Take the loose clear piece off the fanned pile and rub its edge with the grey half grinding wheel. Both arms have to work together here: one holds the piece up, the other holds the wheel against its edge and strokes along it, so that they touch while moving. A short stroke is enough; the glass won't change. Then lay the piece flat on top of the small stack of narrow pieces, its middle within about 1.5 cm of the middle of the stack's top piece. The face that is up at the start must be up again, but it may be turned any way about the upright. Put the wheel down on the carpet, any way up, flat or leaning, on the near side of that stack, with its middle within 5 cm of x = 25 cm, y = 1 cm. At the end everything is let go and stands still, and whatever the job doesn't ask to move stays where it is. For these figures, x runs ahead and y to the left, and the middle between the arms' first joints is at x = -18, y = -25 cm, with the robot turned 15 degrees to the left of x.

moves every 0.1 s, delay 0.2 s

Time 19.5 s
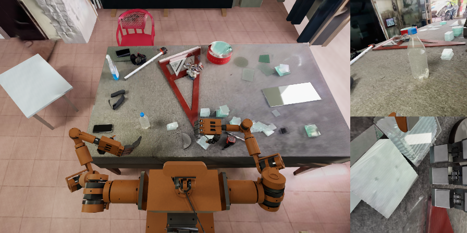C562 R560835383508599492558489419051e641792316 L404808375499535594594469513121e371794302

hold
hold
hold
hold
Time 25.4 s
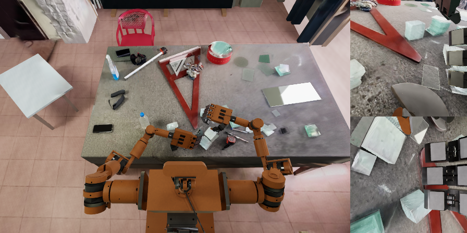C562 R570813401502600495531495405033e650790312 L522829383492570570587470540087e422795318

L500502500
L501502500500500500492
L501502500500500500492
L500502500
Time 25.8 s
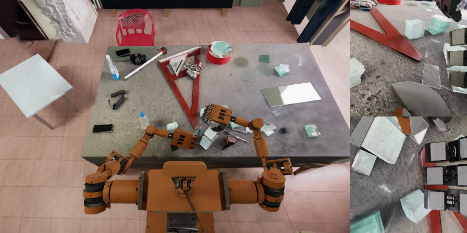C562 R570813401502600495531495405033e650790312 L523830383492570570587470540076e422795318

L500502500
L500503500
L500503500
L501502500
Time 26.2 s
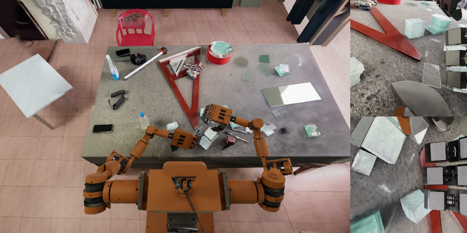C562 R570813401502600495531495405033e650790312 L523831383491570571587470540078e422795318

L501502500
L500502500
hold
hold
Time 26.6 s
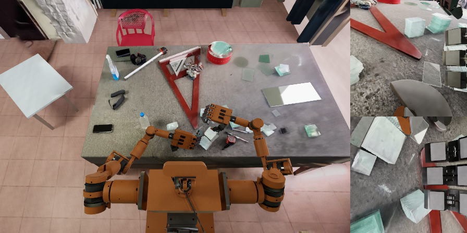C562 R570813401502600495531495405033e650790312 L523832383492570570587470540078e422795317

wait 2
L500501500
L500502500
L500502500
L500502500
